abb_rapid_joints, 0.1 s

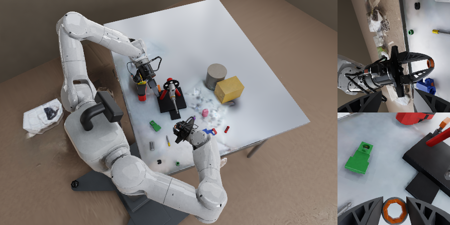R joints -3 -32 -27 -106 37 -10 33, 357 -33 99, -1 79 -61, 91 25 32, 26. L joints -59 -45 86 -108 48 -37 54, 333 114 266, -10 -86 -50, 29 45 -84, 42. Camera -6 -449 1199, 30 41 -86, 81 -59 0
T_ROB_R: MoveAbsJ [-3.3,-32.5,-26.7,-105.5,36.7,-9.8,33.1], vmax, fine, tool0;
T_ROB_R: g_MoveTo 25.6;
T_ROB_L: MoveAbsJ [-59.0,-45.3,86.5,-108.1,48.0,-37.4,53.6], vmax, fine, tool0;
T_ROB_L: g_MoveTo 42.3;

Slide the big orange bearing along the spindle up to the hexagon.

T_ROB_R: MoveAbsJ [-4.3,-33.4,-25.8,-103.8,37.6,-12.2,31.2], vmax, fine, tool0;
T_ROB_R: g_MoveTo 0.0;
T_ROB_L: g_MoveTo 43.0;
